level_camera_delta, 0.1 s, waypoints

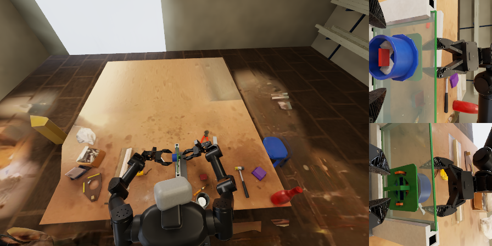R -15 1178 566, -85 51 -11, -9 7 99, 37. L -110 1192 560, 94 34 8, 8 1 -100, 90. Camera 1307, 0 78 63, 100 1 0

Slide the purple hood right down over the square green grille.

R535494500499502502531 L479493499501498500499
